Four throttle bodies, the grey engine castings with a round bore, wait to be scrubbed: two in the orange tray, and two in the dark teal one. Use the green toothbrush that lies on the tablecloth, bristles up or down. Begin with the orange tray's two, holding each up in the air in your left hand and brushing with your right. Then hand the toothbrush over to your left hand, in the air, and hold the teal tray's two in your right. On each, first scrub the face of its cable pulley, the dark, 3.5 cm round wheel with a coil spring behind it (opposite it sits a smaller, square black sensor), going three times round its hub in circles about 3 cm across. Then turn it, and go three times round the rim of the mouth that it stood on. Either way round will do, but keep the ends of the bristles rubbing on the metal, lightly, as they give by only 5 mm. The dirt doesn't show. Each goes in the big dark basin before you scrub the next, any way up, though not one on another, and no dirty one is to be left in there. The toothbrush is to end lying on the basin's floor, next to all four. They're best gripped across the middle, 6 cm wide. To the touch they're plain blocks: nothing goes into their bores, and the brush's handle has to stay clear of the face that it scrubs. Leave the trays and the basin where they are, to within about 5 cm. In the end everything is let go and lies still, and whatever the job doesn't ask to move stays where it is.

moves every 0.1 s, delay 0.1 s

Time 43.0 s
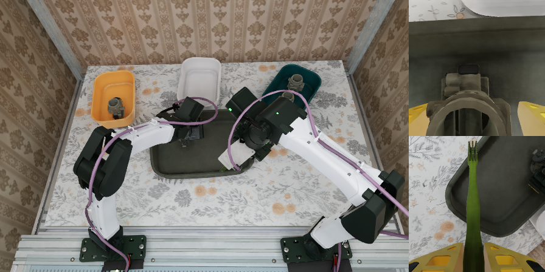C560 R519685346483595525432470567016 L472727390498585552600499505072

L501451496497502498500
L498439495497502497500
L484440495494501498500
L471447496490501499500
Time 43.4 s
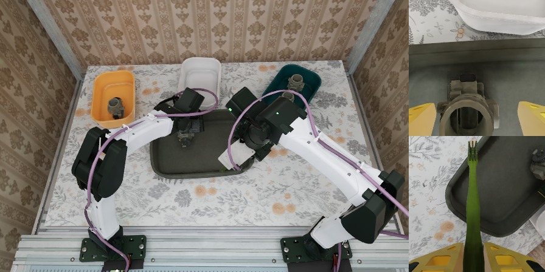C560 R519685346483595525432470567016 L472713393499585553600497506072

L453464501485501500500
L441477503482502501500
L435489504480503501500
L436499504479504500500
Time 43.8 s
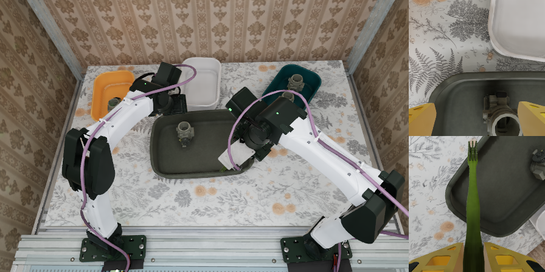C560 R519685346483595525432470567016 L453700402496588547599498512072

L438510504477506500500
L440515503477506499500
L440513503479507498500
L441510502481507497500
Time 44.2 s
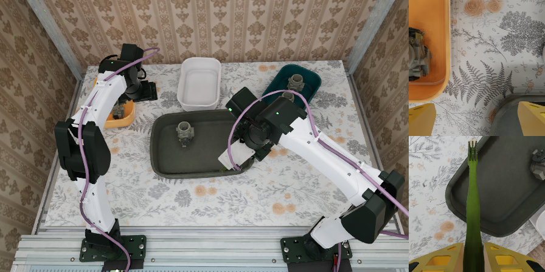C560 R519685346483595525432470567016 L428702411493594534599502515072

L445512501483507496500
L448515499485507495500
L463523494486507495500
L475528492487507494500
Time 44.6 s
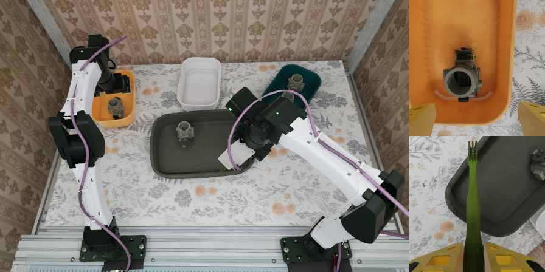C560 R519685346483595525432470567016 L403705417492596526599504514072

L494527490489506494500
L506522491492506494500
L513514491494505494500
L514511490494504494500
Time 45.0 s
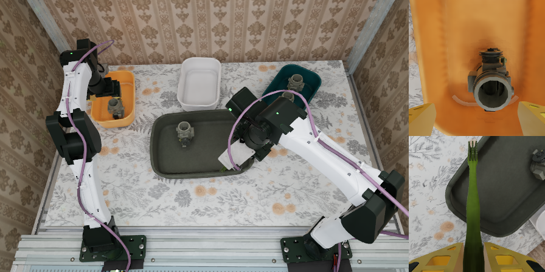C560 R519685346483595525432470567016 L399710417493597522599504512072

L513509491495503494500
L513508491495502494500
L513508491495502494500
L513508491495502494500
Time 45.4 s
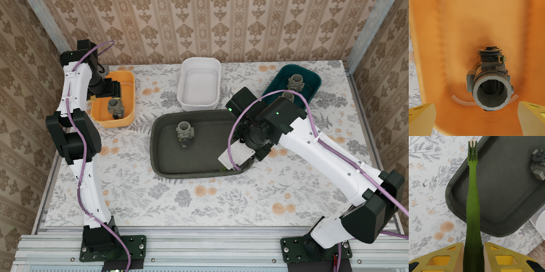C560 R519685346483595525432470567016 L400710417495597522599503511072

L511508491495502495500
L509506493496502497500
L507504494496501498500
L504503496
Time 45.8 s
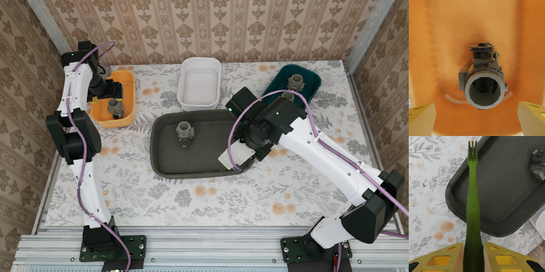C560 R519685346483595525432470567016 L402712416498598520600500510072

L502502497
hold
L499498502
L499497502
